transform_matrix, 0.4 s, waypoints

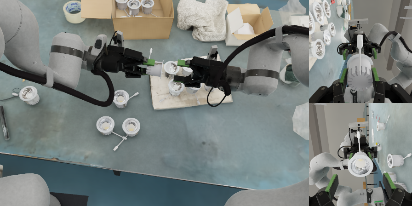R 497 -82 189, 4 100 0, 0 0 -100, 85. L 499 2 189, -4 -100 0, 0 0 100, 47. Camera 4 -1 888, 46 -3 -89, 9 -99 7
right matrix: 0.999 -0.001 0.039 0.497 -0.039 0.000 0.999 -0.082 -0.001 -1.000 0.000 0.189; gripper: 0.085
left matrix: 0.999 0.003 -0.039 0.499 -0.039 0.000 -0.999 0.002 -0.003 1.000 0.000 0.189; gripper: 0.047

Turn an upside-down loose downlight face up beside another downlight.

right matrix: 0.999 -0.002 0.037 0.496 -0.037 0.001 0.999 -0.025 -0.002 -1.000 0.001 0.192; gripper: 0.086
left matrix: 0.999 0.004 -0.039 0.499 -0.039 -0.005 -0.999 0.002 -0.004 1.000 -0.005 0.189; gripper: 0.007
